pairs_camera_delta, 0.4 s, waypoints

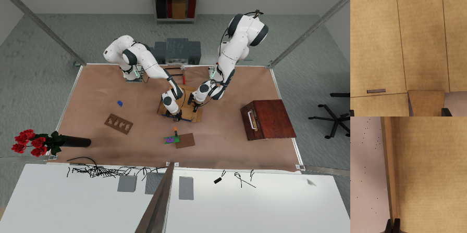R 60 18 1060, 33 38 87, 27 -92 30, 4. L 213 -92 1095, -4 33 94, 31 -89 33, 88. Camera 1063, -1 -31 -95

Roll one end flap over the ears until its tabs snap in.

R: position x=+0 y=+3 z=+30 rotation rx=+0.5 ry=-1.0 rz=+0.0 grip=-4 | L: position x=-6 y=+8 z=-12 rotation rx=-1.6 ry=-1.5 rz=+0.0 grip=+1
